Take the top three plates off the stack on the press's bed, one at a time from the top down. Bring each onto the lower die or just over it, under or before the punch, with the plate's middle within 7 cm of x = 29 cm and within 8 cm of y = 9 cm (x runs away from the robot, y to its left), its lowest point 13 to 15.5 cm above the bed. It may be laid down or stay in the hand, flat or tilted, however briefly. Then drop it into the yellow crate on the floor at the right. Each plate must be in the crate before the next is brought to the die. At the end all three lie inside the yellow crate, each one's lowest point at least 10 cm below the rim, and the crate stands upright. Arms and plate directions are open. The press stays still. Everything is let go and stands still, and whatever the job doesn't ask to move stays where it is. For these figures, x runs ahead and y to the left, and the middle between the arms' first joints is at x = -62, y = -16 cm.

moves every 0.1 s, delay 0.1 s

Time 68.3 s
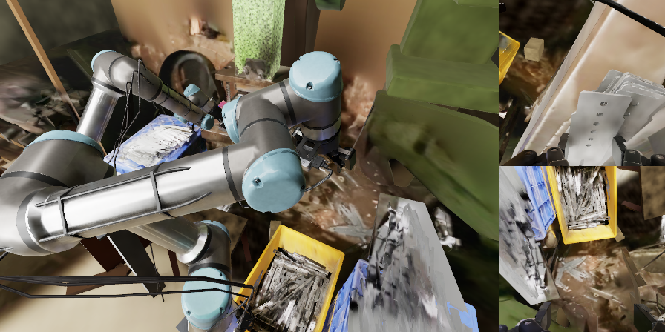C542 R546603364529588538422500562087 L474699547564576510488497599050

L499489498
L499489497
L499492497
L499495498
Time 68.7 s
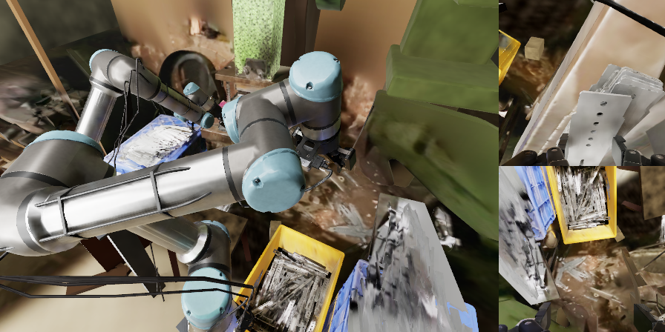C542 R546603364529588538422500562087 L474696547564576510488497599050

L500497499
hold
hold
hold
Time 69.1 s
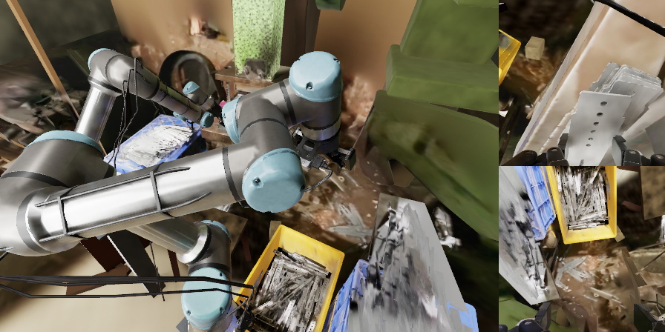C542 R546603364529588538422500562087 L473695547564576510488497599050

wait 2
L500505502
L501509505
L501511505
L501512504
L500510503
L500508502
L500505502500500500514
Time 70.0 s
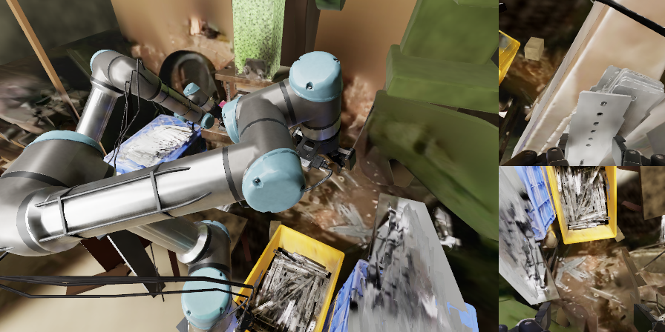C542 R546603364529588538422500562087 L474698547564576510488497599050

L500504502500500500506
L500502502500500500506
L500502501500500500506
hold
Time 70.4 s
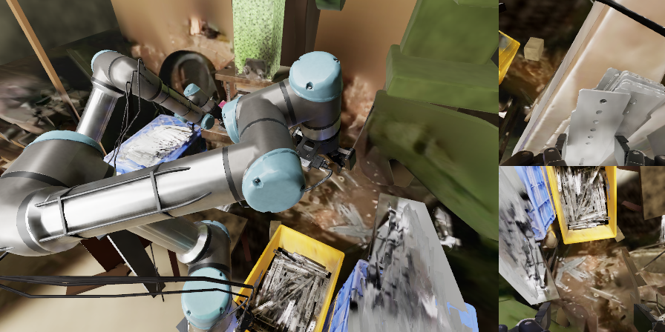C542 R546603364529588538422500562087 L474698547564576510488497599057

hold
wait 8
L501500498
L501500497500498500507
L501500496500497500507
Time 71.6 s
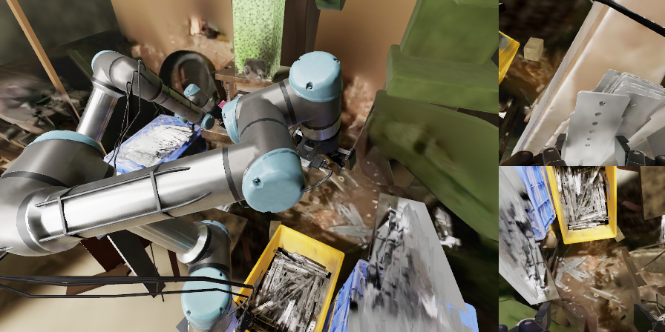C542 R546603364529588538422500562087 L474699548564576510488497599056

L501500496500497500507
L501499497500498500507
L501499498
hold
